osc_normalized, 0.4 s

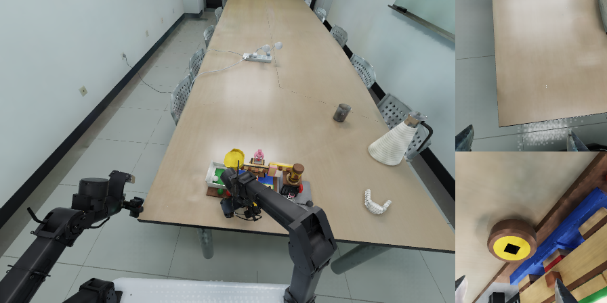R 336 -167 78, 31 -28 -91, 91 36 20, 63. L 269 251 203, 66 -15 -73, -24 -97 -2, 67. Camera -64 -69 820, 67 0 -74, 2 -100 2

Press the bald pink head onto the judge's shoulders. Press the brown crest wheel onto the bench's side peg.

[0.000, -0.005, -0.010, 0.000, 0.000, 0.000, -0.45, 0.000, 0.005, 0.000, 0.005, -0.002, 0.005, -0.57]
